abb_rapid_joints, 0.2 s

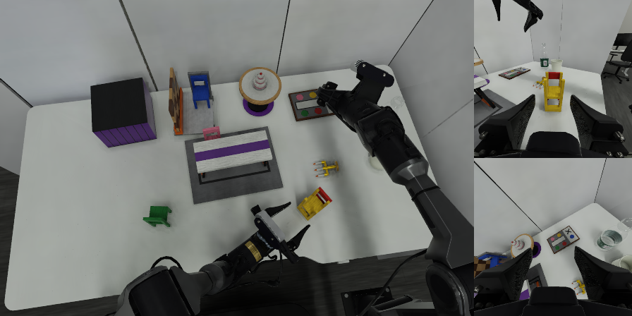R joints 8 97 -78 -22 31 52, 480 -274 238, 74 -7 -67, -36 -89 -29, 76. L joints -65 126 -49 -6 -63 3, 234 -151 87, 49 -85 -17, -87 -50 0, 65. Camera 109 12 860, 36 -4 -93, -12 -99 0
T_ROB_R: MoveAbsJ [8.5,97.2,-78.1,-22.0,30.9,51.7], vmax, fine, tool0;
T_ROB_R: g_MoveTo 76.5;
T_ROB_L: MoveAbsJ [-65.4,125.9,-49.2,-5.6,-62.6,3.1], vmax, fine, tool0;
T_ROB_L: g_MoveTo 64.7;

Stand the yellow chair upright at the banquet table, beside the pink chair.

T_ROB_R: g_MoveTo 76.9;
T_ROB_L: MoveAbsJ [-65.1,126.9,-51.4,-5.3,-61.2,2.6], vmax, fine, tool0;
T_ROB_L: g_MoveTo 65.1;
